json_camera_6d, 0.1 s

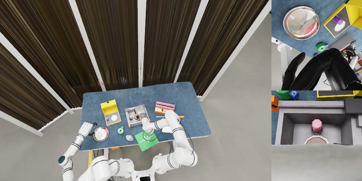R 5 231 1332, -46 60 65, -27 -79 54, 20, tips -17 98 107, -35 116 133, -30 86 77, -42 85 60, -61 80 54. L -335 317 1170, 57 30 76, 30 -94 14, 52, tips 13 87 122, 34 130 144, 31 83 84, 45 84 68, 61 80 58. Camera 1296, -3 -55 -83
{"right": {"position": [0.005, 0.231, 1.332], "rotation": [-0.845, -0.075, -0.530, -0.271, -0.794, 0.544], "gripper": 0.020, "thumb": [-0.017, 0.098, 0.107], "index": [-0.035, 0.116, 0.133], "middle": [-0.030, 0.086, 0.077], "ring": [-0.042, 0.085, 0.060], "little": [-0.061, 0.080, 0.054]}, "left": {"position": [-0.335, 0.317, 1.170], "rotation": [-0.765, -0.146, 0.628, 0.299, -0.943, 0.144], "gripper": 0.052, "thumb": [0.013, 0.087, 0.122], "index": [0.034, 0.130, 0.144], "middle": [0.031, 0.083, 0.084], "ring": [0.045, 0.084, 0.068], "little": [0.061, 0.080, 0.058]}}

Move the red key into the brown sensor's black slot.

{"right": {"position": [0.005, 0.231, 1.332], "rotation": [-0.844, -0.074, -0.531, -0.272, -0.794, 0.543], "gripper": 0.036, "thumb": [-0.017, 0.097, 0.108], "index": [-0.035, 0.117, 0.133], "middle": [-0.030, 0.086, 0.077], "ring": [-0.042, 0.086, 0.060], "little": [-0.061, 0.080, 0.054]}, "left": {"position": [-0.335, 0.317, 1.170], "rotation": [-0.763, -0.146, 0.629, 0.300, -0.943, 0.144], "gripper": 0.050, "thumb": [0.013, 0.087, 0.122], "index": [0.034, 0.131, 0.144], "middle": [0.031, 0.083, 0.084], "ring": [0.045, 0.084, 0.068], "little": [0.061, 0.081, 0.057]}}
